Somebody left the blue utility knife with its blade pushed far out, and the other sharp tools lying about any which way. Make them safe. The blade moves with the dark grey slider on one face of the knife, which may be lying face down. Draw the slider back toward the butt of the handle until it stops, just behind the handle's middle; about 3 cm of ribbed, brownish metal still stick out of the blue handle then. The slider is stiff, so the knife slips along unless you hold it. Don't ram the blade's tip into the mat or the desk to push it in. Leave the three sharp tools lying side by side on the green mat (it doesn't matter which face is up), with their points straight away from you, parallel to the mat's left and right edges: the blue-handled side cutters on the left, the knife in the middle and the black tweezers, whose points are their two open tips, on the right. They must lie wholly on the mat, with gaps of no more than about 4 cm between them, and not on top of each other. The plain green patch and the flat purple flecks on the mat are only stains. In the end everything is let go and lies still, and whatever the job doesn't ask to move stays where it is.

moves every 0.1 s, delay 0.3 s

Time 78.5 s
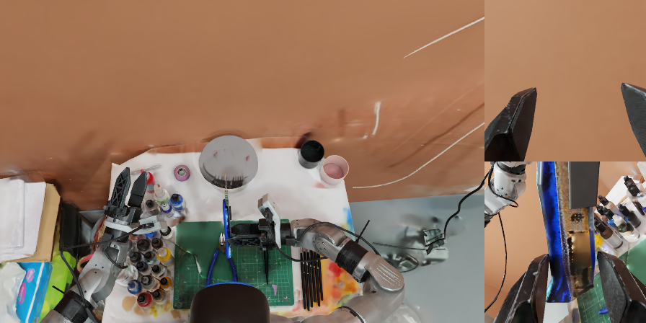C567 R494733302400508501507575566035e571713274 L452696330530468590516594529063e418702247

R499493490497502513490 L517497495505510509495
R499493489496503515490 L519496495505511510500
R499493491497502512490e498516485 L515496496504509507500
R499492493498502510490e497514487 L515498495504508507500
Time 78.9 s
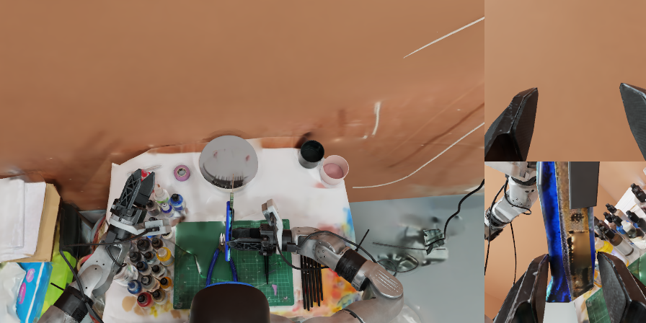C567 R494733300400496506501578563035e571718271 L457696329542467585510594531058e418701248

R499493493499501508490 L516499494504509508500
R499494492499501508490 L518500494505511510500
R499494492499500507490 L513499496504508507500
R499495494500500505490 L512501495503508507500
